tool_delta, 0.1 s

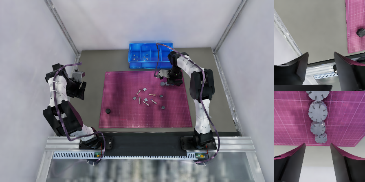R 248 914 574, -1 100 -1, -3 1 100, 61. L -401 812 417, 8 97 23, 96 -2 -27, 62. Camera 957, -4 88 48, 100 4 0

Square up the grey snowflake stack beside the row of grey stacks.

R501499504500499502501 L500500500500500500501
